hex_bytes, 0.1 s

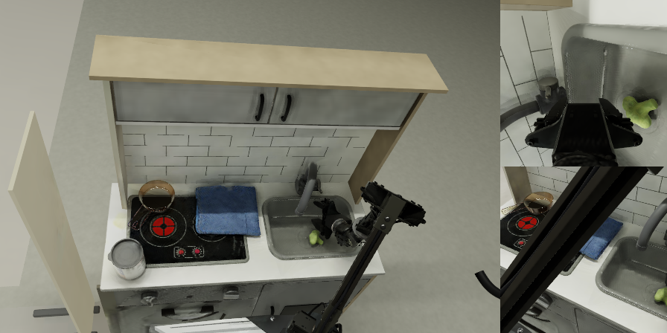R 315 877 596, -28 58 77, 6 81 -59, 43. Camera 887, 12 76 63, 99 -15 0

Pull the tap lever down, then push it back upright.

80380181A80A80980678A
